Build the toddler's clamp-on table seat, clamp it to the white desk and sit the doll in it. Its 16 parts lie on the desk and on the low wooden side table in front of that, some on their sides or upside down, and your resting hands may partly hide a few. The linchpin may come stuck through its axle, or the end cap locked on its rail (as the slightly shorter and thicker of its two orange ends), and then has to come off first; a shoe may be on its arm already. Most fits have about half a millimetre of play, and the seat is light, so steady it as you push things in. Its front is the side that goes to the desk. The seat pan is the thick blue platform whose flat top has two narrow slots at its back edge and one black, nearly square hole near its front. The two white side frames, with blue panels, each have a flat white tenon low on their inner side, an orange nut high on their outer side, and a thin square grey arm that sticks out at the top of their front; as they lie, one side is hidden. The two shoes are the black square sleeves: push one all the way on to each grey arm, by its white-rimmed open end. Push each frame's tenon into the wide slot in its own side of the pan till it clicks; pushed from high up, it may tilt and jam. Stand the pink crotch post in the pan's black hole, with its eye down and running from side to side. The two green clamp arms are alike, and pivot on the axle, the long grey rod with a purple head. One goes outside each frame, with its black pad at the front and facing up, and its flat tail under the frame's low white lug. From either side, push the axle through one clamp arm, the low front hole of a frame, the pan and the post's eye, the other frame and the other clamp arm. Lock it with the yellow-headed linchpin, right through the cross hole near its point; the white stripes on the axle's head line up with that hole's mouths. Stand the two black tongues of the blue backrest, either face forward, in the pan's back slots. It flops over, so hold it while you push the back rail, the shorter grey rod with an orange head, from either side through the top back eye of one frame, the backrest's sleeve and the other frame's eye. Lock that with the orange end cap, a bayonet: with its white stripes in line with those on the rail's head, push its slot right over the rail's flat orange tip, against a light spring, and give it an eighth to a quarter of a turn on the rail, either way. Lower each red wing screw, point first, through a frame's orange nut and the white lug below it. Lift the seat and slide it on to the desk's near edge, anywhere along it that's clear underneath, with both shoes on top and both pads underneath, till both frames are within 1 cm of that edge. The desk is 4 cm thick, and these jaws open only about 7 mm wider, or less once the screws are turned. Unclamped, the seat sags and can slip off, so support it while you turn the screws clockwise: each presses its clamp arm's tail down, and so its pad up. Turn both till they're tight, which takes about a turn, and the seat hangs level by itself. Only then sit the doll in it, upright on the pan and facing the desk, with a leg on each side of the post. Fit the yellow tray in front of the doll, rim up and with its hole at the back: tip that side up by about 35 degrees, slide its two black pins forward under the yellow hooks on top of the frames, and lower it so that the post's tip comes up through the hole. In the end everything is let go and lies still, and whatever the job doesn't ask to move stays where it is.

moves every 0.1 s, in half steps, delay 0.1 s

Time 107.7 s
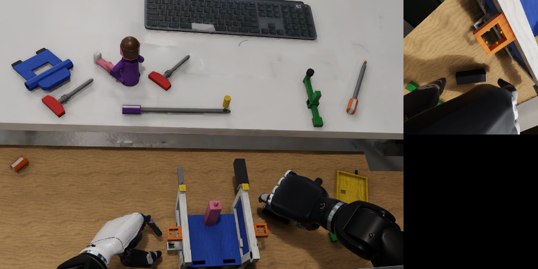C554 R561697348504599516415495552075e621657280 L502702331573569505493500600030e453658248

R505508512509486487500
R503510512509486487500
R497504508507488492500e514482523
R498500504504494498500e513484519
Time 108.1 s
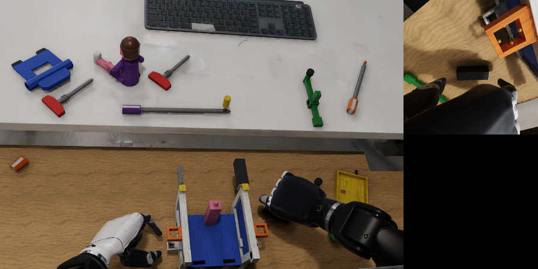C554 R563699349511597521411500545075e623654283 L502702331573569505493500600030e453658248

R500496506
R498496504
R496498502
R496498502
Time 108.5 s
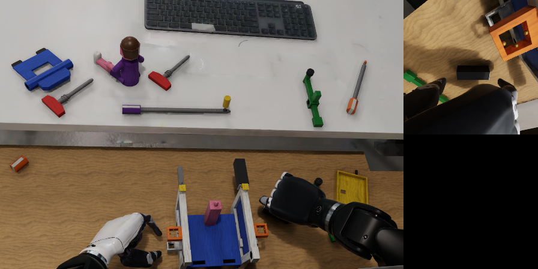C554 R563699350511597523410500544075e625652285 L502702331573569505493500600030e453658248

hold
hold
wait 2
R500516504
R499528508
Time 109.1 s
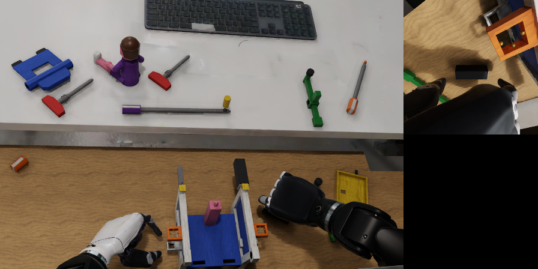C554 R563700350511597523410500543075e625652285 L502702331573569505493500600030e453658248

R502530506
R498524506
R498512504e501494512
R500510504e503492512
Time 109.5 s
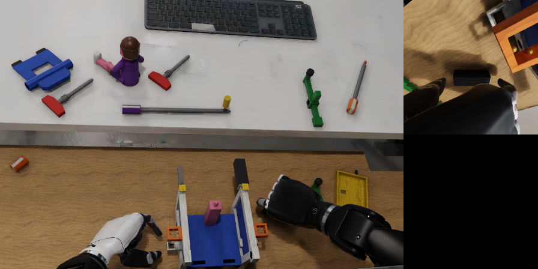C554 R563705351511597523410500543075e624653286 L502702331573569505493500600030e453658248

R502510506
R504514506
R502514504
R502514504
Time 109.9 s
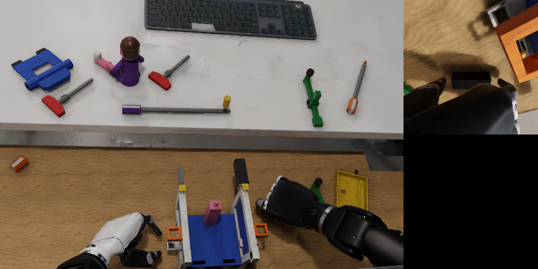C554 R563707352511597523410500543075e624652287 L502702331573569505493500600030e453658248

R498510504
R498504502500500500483
R498500502502498500483
R498498502502498500460
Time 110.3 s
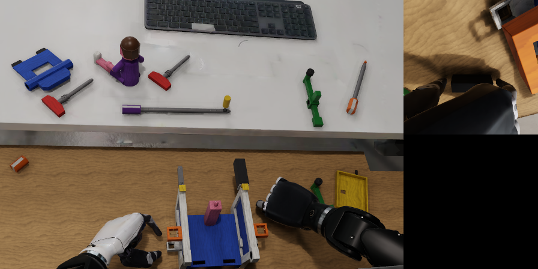C554 R564709352510597522410500543068e623652287 L502702331573569505493500600030e453658248

R500500500500500498460
R500500500500500498460
R500500502500500500460
R500500500500500500460
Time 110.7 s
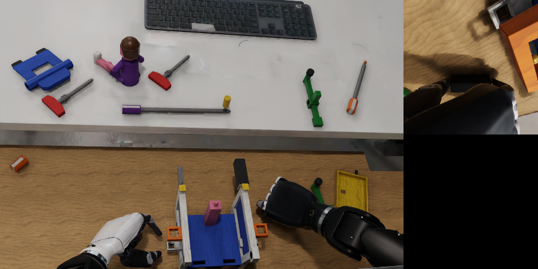C554 R563709353510597523410499543057e623652287 L502702331573569505493500600030e453658248

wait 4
R500482500
R502464500
R502452502
R504450504
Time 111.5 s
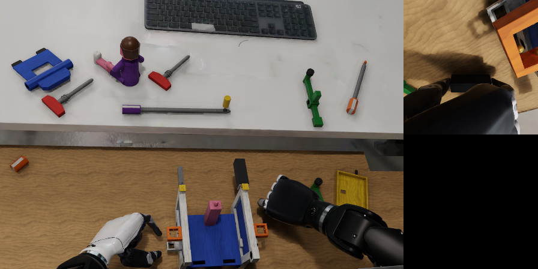C554 R563705352511597523410500544057e624651288 L502702331573569505493500600030e453658248

R504470504
R502488504
hold
hold
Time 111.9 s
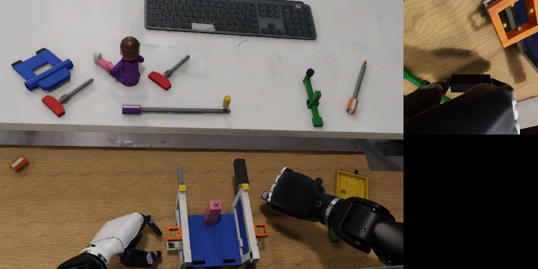C554 R564700353511597523410500544057e626650288 L502702331573569505493500600030e453658248

hold
R490460499503498512490 L487466485495508488509
R478422500508496525490 L472430470490516475509
R476408504514496531490 L447416488490514475506
R474414504514494531490 L435420511490510477500
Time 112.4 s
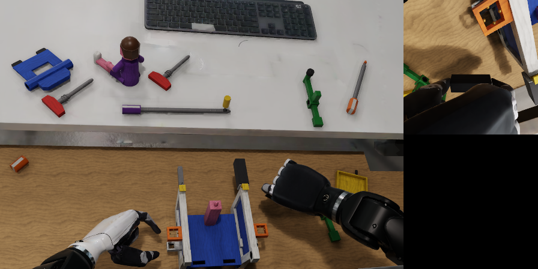C554 R560690353500596527410488541057e628649288 L500693328581559497499506600035e447655248

R472432500512494531490 L443424544494506477500
R472440504514494533490 L449430570497502480500
R474458500510496529490 L474442576501500480500
R478472500508498525490 L497450574505500480500
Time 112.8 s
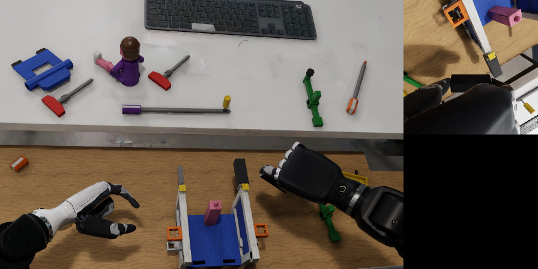C554 R554676354478591535413465535057e630648287 L489679336590544492503512599035e440649255

R478478498506498523490 L509458563505502480500
R478480498506496523490e498504494 L530462556506504478500
R478482500506496523490e496504494 L544464555506506476500
R480488501507496521490 L551468550506508478500
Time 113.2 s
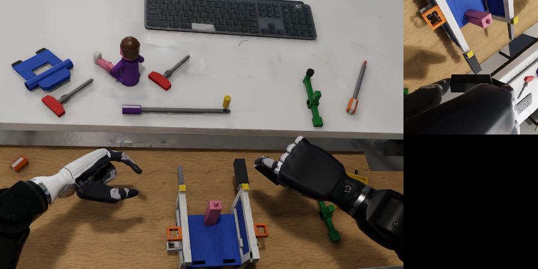C554 R549670354462584540419449529057e630650285 L491672348595531493505508600035e443650266

R478488500506496523490 L559472540505508480500
R478488500506498523490 L570472533505510480500
R480490501507498521490 L570474525505512482500
R478490500506496523490 L573474519505512482500
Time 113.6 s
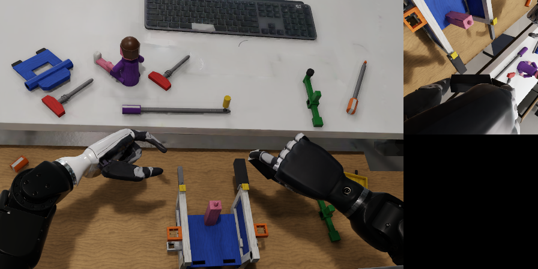C554 R545666355449575543427436524057e628651284 L502667356597519489510504599035e450652275

R478490500506496523490 L575474515505514484500
R478490500507498521490 L575478511505514484500
R478488500507498521490 L572476507505512486500
R480488501507496519490 L564478503505512488500
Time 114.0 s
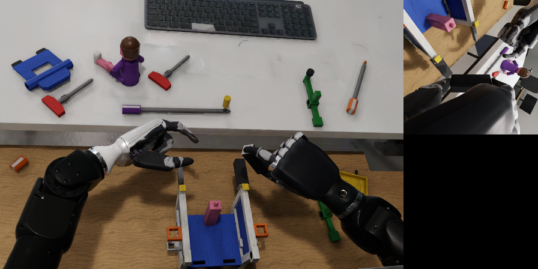C554 R541663355438564546436425518057e625653283 L515663359598510482518500598035e458654282

R484490501505498516490e489502509 L554482500505510490500
R488490503505498512490e493500510 L544486499503508492500e537508515
R488492501505498508490 L536488499503508492500e533508510
R486488503505498510490 L522492500502504494500
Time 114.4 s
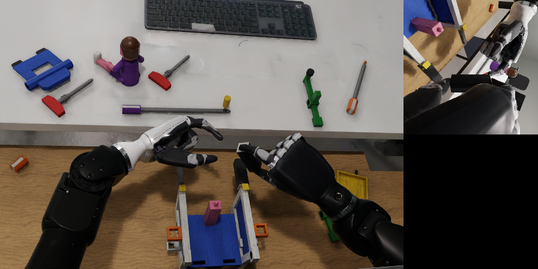C554 R538662355431556546444419514057e622654283 L524661359597505477523497597035e464655285

R486486501503498512490 L510496499
R488486501503498512490
R488486501503498512490
R488488501503498510490
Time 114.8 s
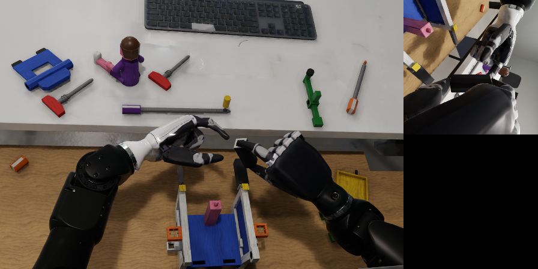C554 R536660356427550547449415512057e620655284 L526660359597504476524496597036e466656286

R488486501503498510490
R490488501503498510490
R494492500502498506490e499496510
R498496500e503494508
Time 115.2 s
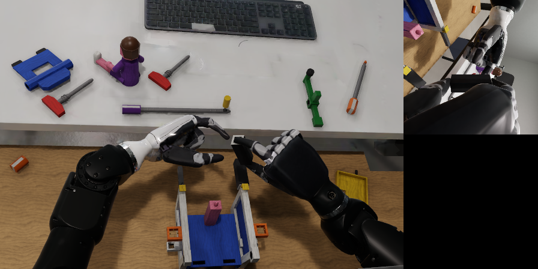C554 R534658355423544546454411509057e618656285 L526660359597504476524496597036e466656286

hold
hold
hold
hold
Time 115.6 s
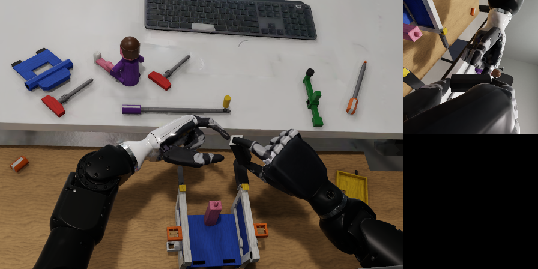C554 R533657355423544546455411509057e618655285 L526660359597504476524496597036e466656286

hold
hold
L514500495498500500500
L525500492496498502500
L529500490
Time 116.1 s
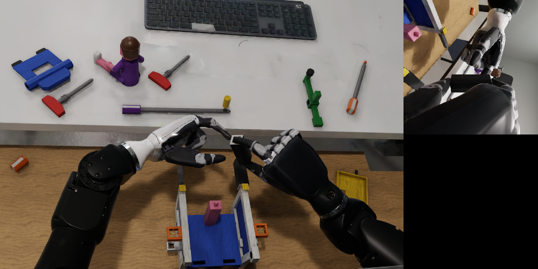C554 R534657355423544546455411509057e618655285 L527659359597504475525496597036e467656286

L521504493496496500500
L516504495
L514504497
L514502499
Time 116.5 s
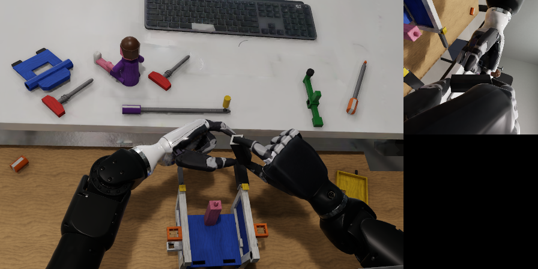C554 R534657355423544546455411509057e618655285 L532659357597504476524497597036e469657284

L514502499
L512502499
L510502499498498500483
L508502501498498500483
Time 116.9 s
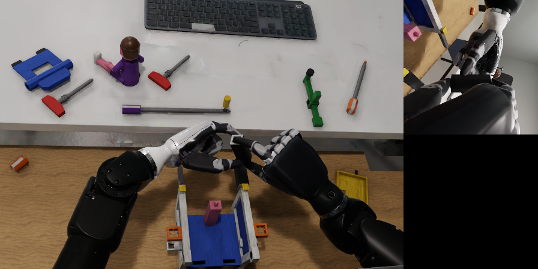C554 R534657355423544546455411509057e618655285 L534659356597504476524497597034e470658284

L504502502500498500471
L502502502500498500479
L500502502498498500487
L500502504498498500487
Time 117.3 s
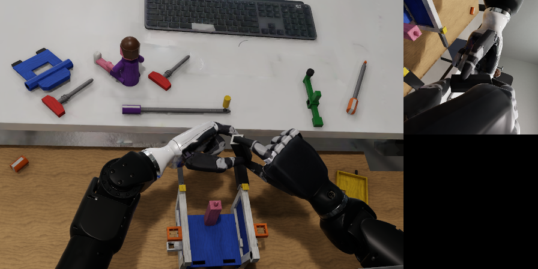C554 R534657355423544546455411509057e618655285 L535659356597504476524497597018e470658284

L500502504498498500487
hold
hold
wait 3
R500500500500500500514
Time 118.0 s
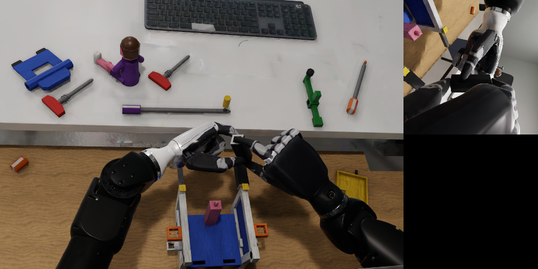C554 R534658356423544546455411509057e618655285 L535660356597504477523498597018e471658284

R500502500500500500511
R500502500500500500507
hold
hold
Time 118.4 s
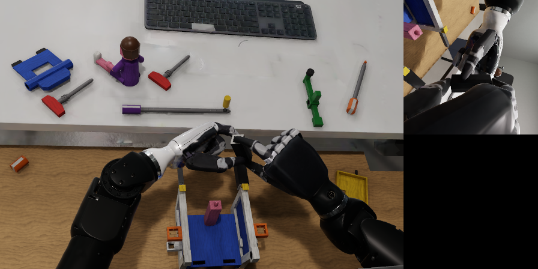C554 R534658356423544546455411509058e618655285 L535660356597504477523498597018e471658284

hold
R498500500502500500520
R498500500502500500520
R510496495500500500511
R523490490
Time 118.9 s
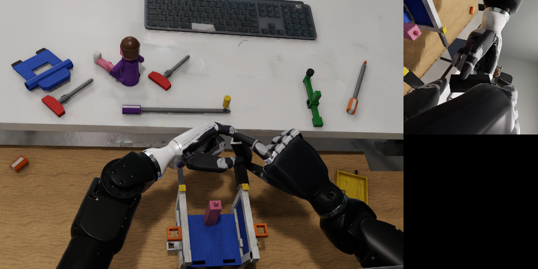C554 R534657355423543546455411509075e619655285 L535660356597504477523498597018e471658284

R521494493
R523498494
R521496491
R521496491
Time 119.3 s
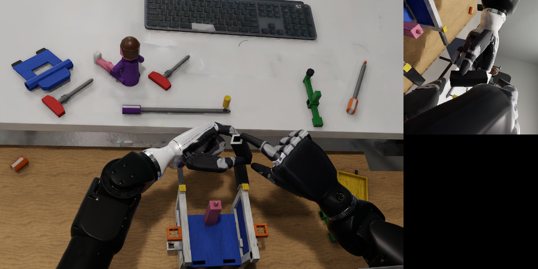C554 R537655354422542547456411507076e621654284 L535660356597504477523498597018e471658284

R519498493
R519498493
R518498495
R518500495
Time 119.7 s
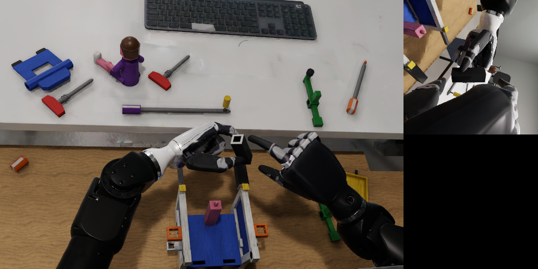C554 R540653352422542547456411507076e624654282 L535660356597504477523498597018e471658284

R514500495
R510502499
R506502500
R504504502
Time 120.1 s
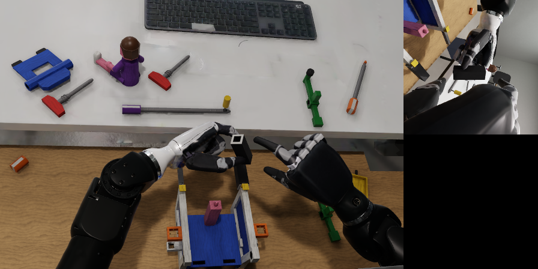C554 R541653351422543547456411508076e626653281 L535660356597504477523498597018e471658284

R504504502
R504504502
R504504502
R504504502
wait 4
R527500512492510499500 L494494502510504507490
R555502522486520501500 L490486505517508515490
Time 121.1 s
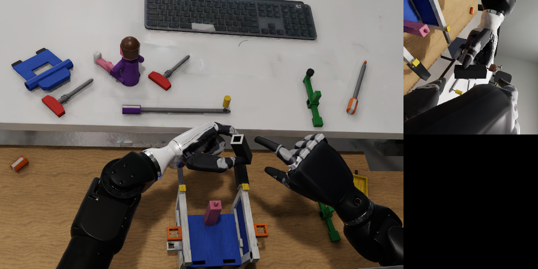C554 R542653352423544547455411510076e627653280 L535660356597505477523498597018e470658284

R565500523488522501500 L487482509519508517490
R565502523488522501500 L487478509521510516490
R566502525486522503500 L487482507523510518490
R563502523488520503500 L487486509519508517490
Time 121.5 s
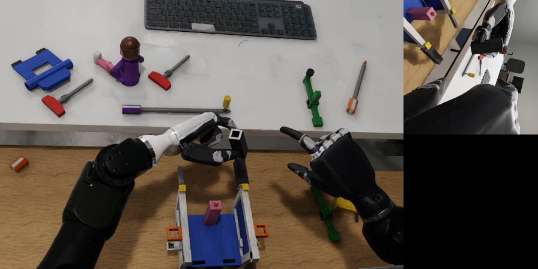C554 R554654357430548553459412526076e631653276 L533657358595518473529489595018e467655288

R563502523488520501500 L487486509519510515490
R567502523486522501500 L489488509521510518490
R563500523488520501500 L489490509517508517490
R533498510494510502500 L485488509521510520490
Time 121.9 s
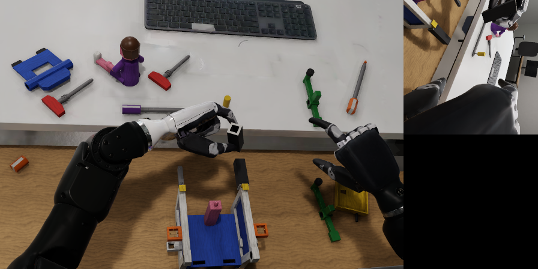C554 R567654362437553558465415540076e634651273 L531655360590532472536480591018e463651292

R510498503 L483488511526512522490
L483488515528512522490
L483490513526512524490
L483494513526514524490
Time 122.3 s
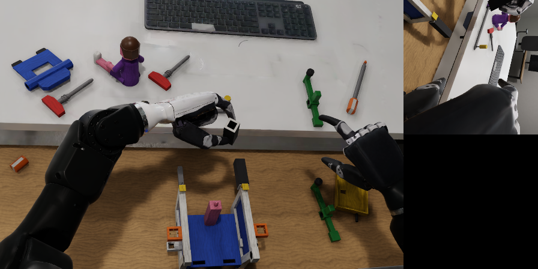C554 R570654363439553558467416542076e636651272 L528653362582549472546471584018e460646297

L481494513526514524490
Re492506495 L483496515526512524490
Re492508493 L483498515528512524490
L483500513526512522490
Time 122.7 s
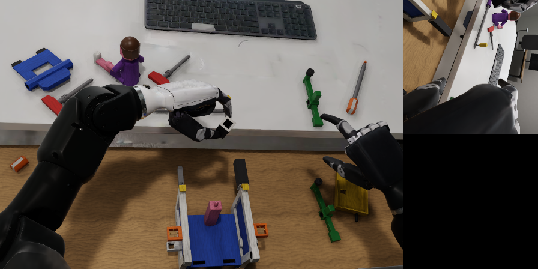C554 R571654363439553559468416543076e635651272 L526653364571566476558465574018e456639302

L471506512528514528490
L469506516530514530490
L471506516530516528490
L477506516528516526490e495406540
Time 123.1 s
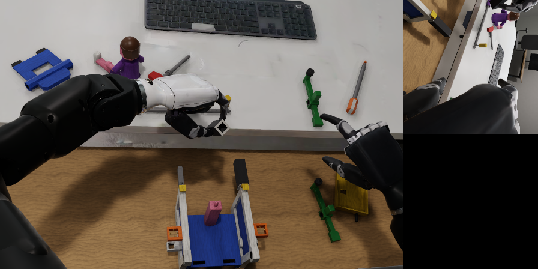C554 R571654363439553559468416543076e635652272 L523655366558580485568462562018e444618311

L477508516528514528490
L483510517528514526490e503474512
L487514517526512522490
L489518513527512520490
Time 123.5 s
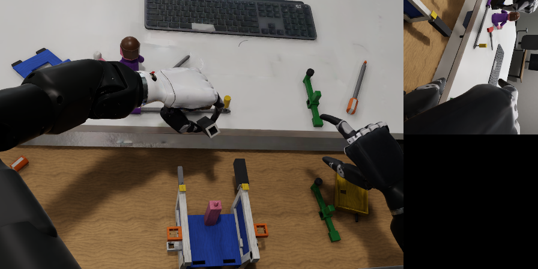C554 R571654363439553559468416543076e635652272 L518658368540592497581466547018e444606316

L489522511527512520490
L491524511527512520490e509478513
L491526511525512520490e511474515
L489528511526512524490
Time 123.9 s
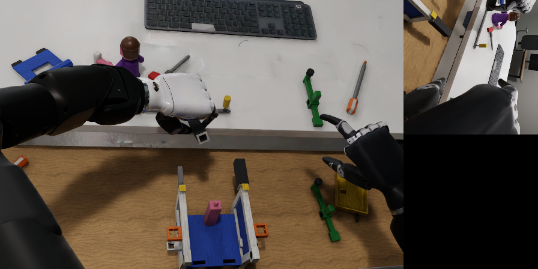C554 R571654363439553559467416543076e635652272 L515664371526596512589471535018e445604317

L491528513526512522490
L491534509525514520490
L491536509525512520490
L491538507523510520490e515498511
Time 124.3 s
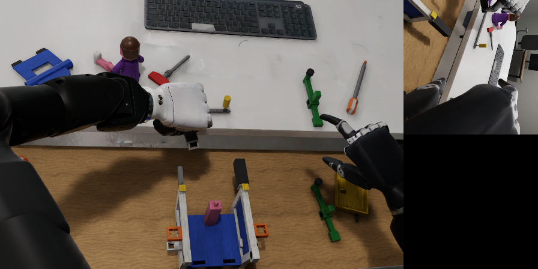C554 R571654363439553559467416543076e635652272 L512670374511595530596482522018e447603319

L490538503517508517490e515500511
L494532502515510515490
L500514504510506507490
L500514502508504505490
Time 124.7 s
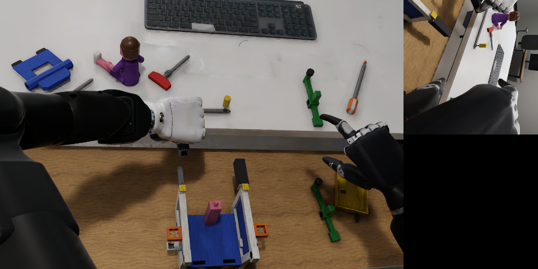C554 R571654363439553559467416543076e635652272 L510676375502591541598491515018e449604320

L496516504510504507490
L498518502508504507490
L498518500508504507490
L498516502508504507490
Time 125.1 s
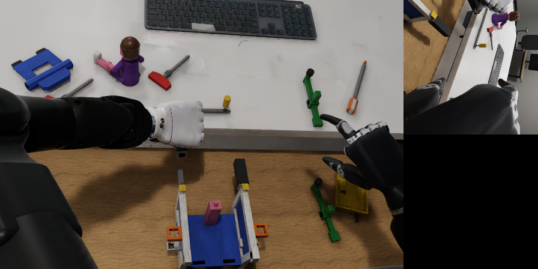C554 R571654363439553559467416543076e635652272 L509679376499589546599495512018e450605320

L498518502506504506490
L498514502506502504490
L500508500
L500504498
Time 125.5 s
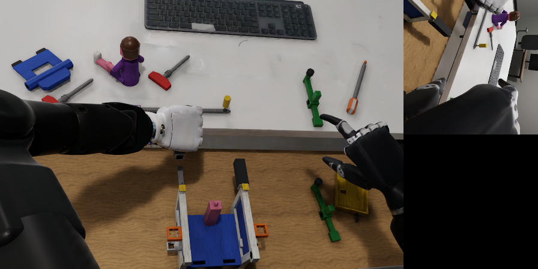C554 R571654363439553559467416543076e635652272 L509681376497587550599498510018e451606320

hold
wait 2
L502510498
L504518498502500498490
L504520496
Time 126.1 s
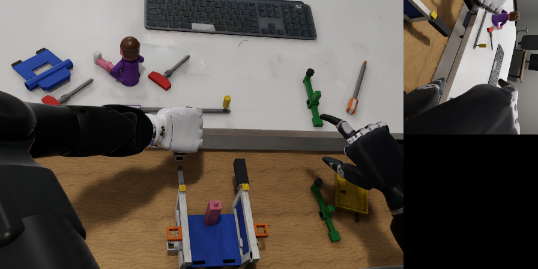C554 R571654363439553559467416543076e635652272 L509682376497586551599498510018e451607320

L502514494
L502510496
L502512498502502498490
L504516498
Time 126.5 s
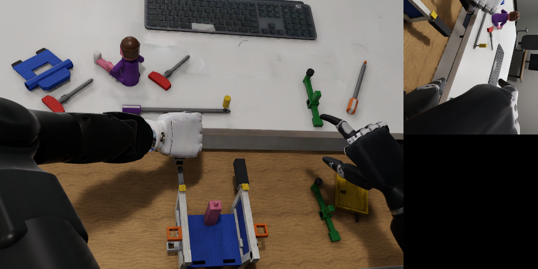C554 R571654363439553559467416543076e635652272 L509685376497586551599497510018e452610320

L502516496
L502508498
hold
hold
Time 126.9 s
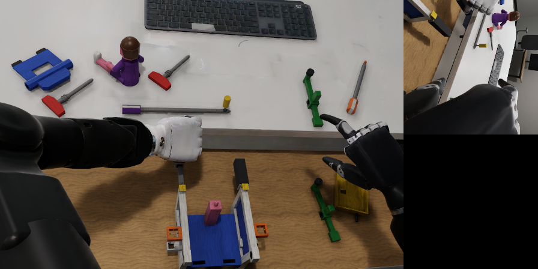C554 R571654363439553559467416543076e635652272 L509687376498586551600497509018e453612319

hold
hold
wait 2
L498500502500500498490
L496498504
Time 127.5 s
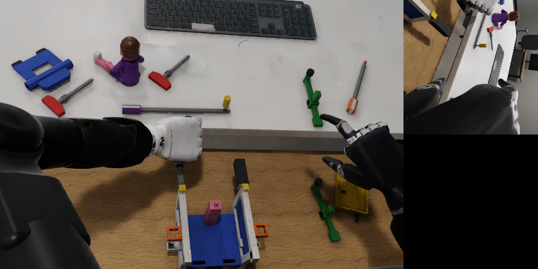C554 R571654363439553559467416543076e635652272 L510687376499586552600496509018e453612319

L496500496
L499500488
L499502486
L495504488
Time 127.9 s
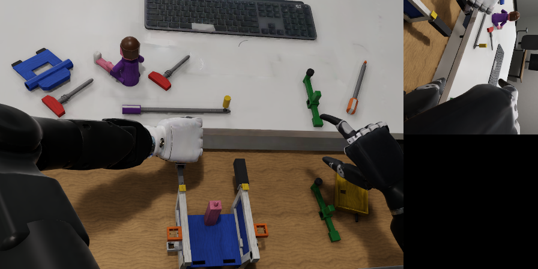C554 R571654363439553559467416543076e635652272 L510687375500586552600495508018e452612319

L495502486
L495502482
L495502488
L495502490
